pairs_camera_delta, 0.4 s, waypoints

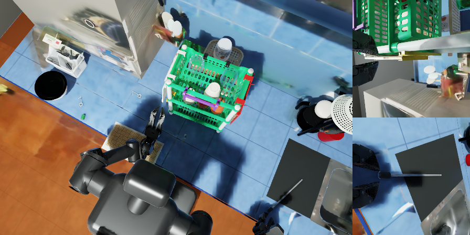R 503 540 1272, 54 -21 81, 62 76 -21, 24. L -84 -46 1233, 30 -89 -34, -93 -35 10, 14. Camera 1435, 0 -27 -96

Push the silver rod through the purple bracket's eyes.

R: position x=+28 y=-12 z=+54 rotation rx=+0.5 ry=+0.1 rz=-0.4 grip=+11 | L: position x=+0 y=+0 z=+0 rotation rx=-0.1 ry=-0.1 rz=+0.0 grip=+1
